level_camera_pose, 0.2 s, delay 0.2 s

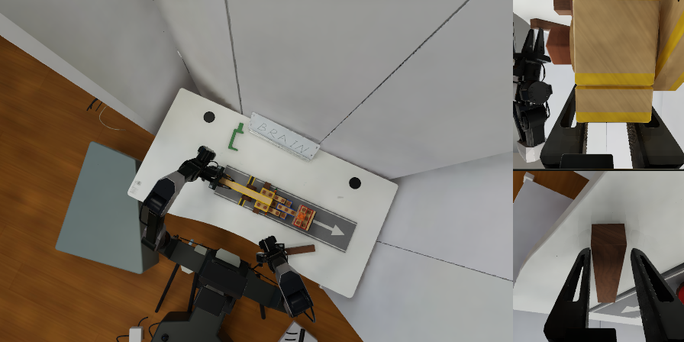R 125 1389 -238, 26 96 2, -9 1 100, 38. L -115 1303 79, 80 49 -36, 41 0 91, 31. Camera 1430, 0 99 11, 100 0 0
R531847191526596502491501600038 L471826270580549464541500591031

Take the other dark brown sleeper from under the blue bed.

R523841201525597508468500595038 L471826270580549464541500591000
